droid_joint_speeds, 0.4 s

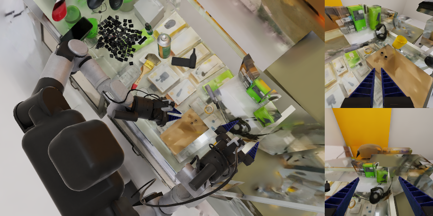R joints -25 -14 -10 -130 -16 71 -88, 538 -227 286, 96 13 -24, 13 -99 1, 103. L joints -44 50 -68 -126 -3 51 20, 398 -14 97, 68 -55 -48, -59 -80 8, 17. Camera 213 -160 1379, 11 16 -98, 83 -56 0

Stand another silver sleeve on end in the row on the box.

[0.00, 0.00, 0.00, 0.00, 0.00, 0.00, 0.00, 0.00, -0.04, 0.12, 0.09, -0.11, 0.38, 0.14, 0.11, 0.85]
